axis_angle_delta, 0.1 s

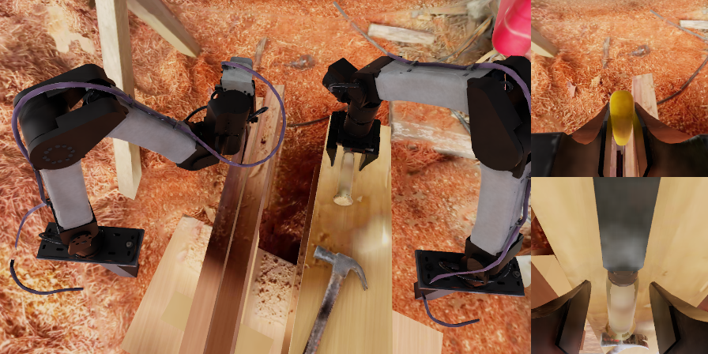R 241 -151 20, -2 -2 -100, -14 -99 2, 61. L 351 99 118, 99 -9 -14, -9 -100 2, 19. Camera -193 19 781, 44 2 -90, 7 -100 1

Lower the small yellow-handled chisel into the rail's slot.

right position: 0.3 -0.1 -0.5; rotation: 0.56 -0.83 -0.03 0.7; gripper: 6.2
left position: 0.5 0.3 -0.8; rotation: 0.48 0.27 -0.84 0.7; gripper: 0.0
